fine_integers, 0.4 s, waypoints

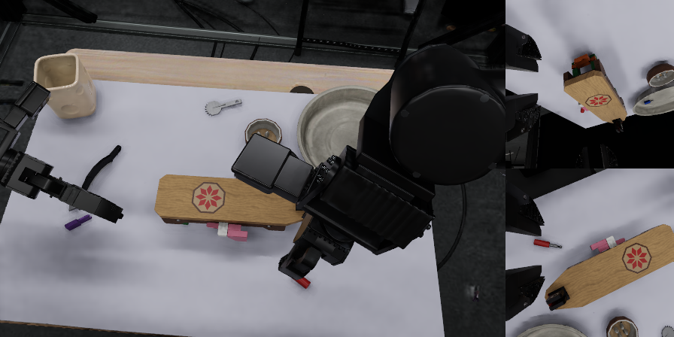R 305 -35 176, 7 18 -98, 91 -41 -1, 40. L 344 262 126, -19 -81 -55, -35 -47 81, 29. Camera 155 21 759, 41 3 -91, 7 -100 0
30523,-3526,17557,-25382,-16384,-2357,4013,34429,26177,12635,21014,-4931,2,2947

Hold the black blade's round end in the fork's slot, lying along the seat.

26486,-6484,7106,-27336,-14107,-1888,3866,40013,29832,10457,25101,-5555,2673,2888
